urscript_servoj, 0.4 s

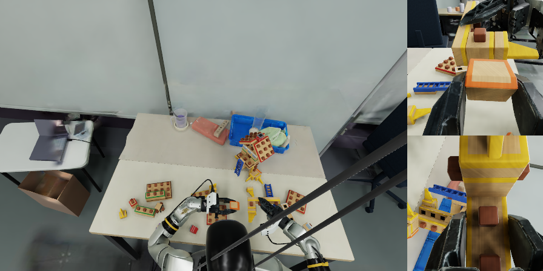R joints 33 -64 -36 -29 -26 -34 13, 248 -175 206, 79 58 -22, 5 29 95, 31. L joints -32 33 -26 -22 -45 24 -45, 228 -63 200, 1 -100 2, -100 -1 -4, 31. Camera -103 78 1016, 66 -1 -75, 2 -100 3
servoj([0.5757, -1.1189, -0.6285, -0.5053, -0.4513, -0.5962, 0.2280]) # right
rq_move(158) # right
servoj([-0.5547, 0.5842, -0.4506, -0.3807, -0.7851, 0.4136, -0.7929]) # left
rq_move(157) # left

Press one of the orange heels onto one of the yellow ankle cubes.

servoj([0.5092, -1.1649, -0.5309, -0.6269, -0.5976, -0.4848, 0.2749]) # right
rq_move(255) # right
servoj([-0.5703, 0.5766, -0.4515, -0.3771, -0.7846, 0.4133, -0.7883]) # left
rq_move(255) # left
